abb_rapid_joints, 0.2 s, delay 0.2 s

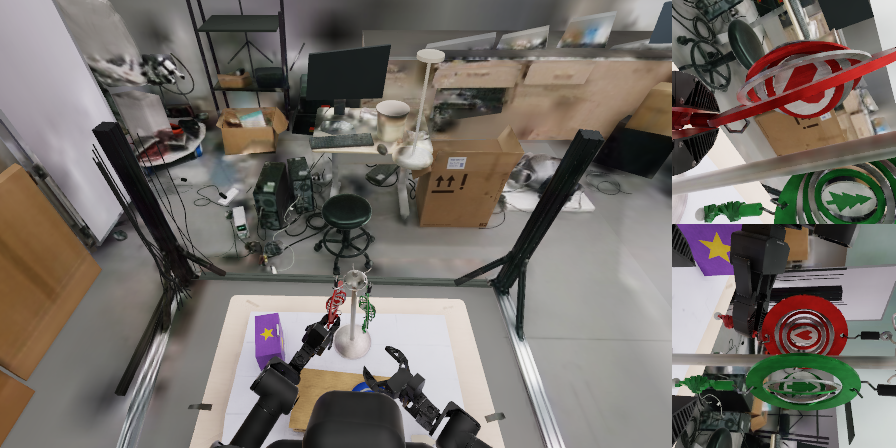R joints -2 -51 48 -109 -32 -21 -6, 417 -77 169, 75 66 0, 66 -75 0, 94. L joints -7 22 -26 -113 2 30 -6, 548 47 161, 84 -47 -27, -54 -79 -28, 13. Camera -75 20 1256, 71 2 -71, 2 -100 -1
T_ROB_R: MoveAbsJ [-2.4,-51.2,48.1,-109.3,-31.5,-21.0,-6.4], vmax, fine, tool0;
T_ROB_R: g_MoveTo 94.4;
T_ROB_L: MoveAbsJ [-7.5,21.9,-26.4,-112.8,1.9,30.0,-6.2], vmax, fine, tool0;
T_ROB_L: g_MoveTo 12.9;

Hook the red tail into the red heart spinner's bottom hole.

T_ROB_L: MoveAbsJ [-5.2,19.9,-23.1,-110.3,6.6,25.3,-6.5], vmax, fine, tool0;
T_ROB_L: g_MoveTo 0.0;
